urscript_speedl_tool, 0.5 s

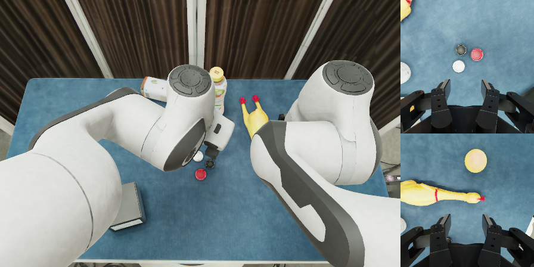R 205 677 230, 0 100 0, 24 0 -97, 47. L -20 731 264, -1 100 1, -44 0 -90, 47. Camera 873, 0 92 38, 100 0 0

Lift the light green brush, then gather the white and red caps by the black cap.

speedl(in_tool([0.000, 0.000, 0.000, 0.00, 0.00, 0.00]), a=5) # right
rq_move(114) # right
speedl(in_tool([0.000, 0.000, 0.000, 0.00, 0.00, 0.00]), a=5) # left
rq_move(113) # left
